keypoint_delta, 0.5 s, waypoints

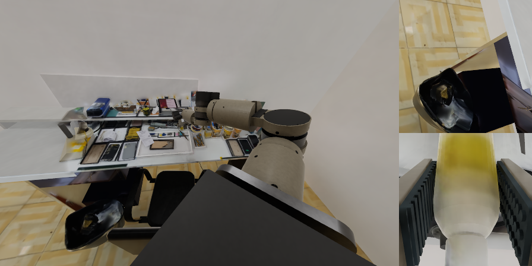R -92 669 853, -22 81 54, -93 0 -38, 28. L -594 300 -187, -65 60 47, 8 -55 83, 76. Base. Head -54 43. Camera 713, 6 65 76, 100 -9 0

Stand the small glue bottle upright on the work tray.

R501461456488500496513501506 L500500500 B500500500 E501500
